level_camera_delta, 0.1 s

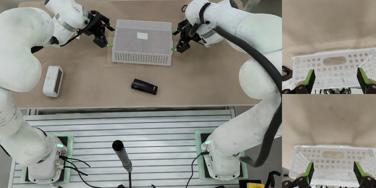R 154 1033 656, -57 82 7, -9 2 -100, 82. L -134 1033 678, 64 77 -4, 8 -2 100, 82. Camera 1085, 0 94 35, 100 0 0

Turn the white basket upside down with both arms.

R491503500498500501500 L508504500498500501500
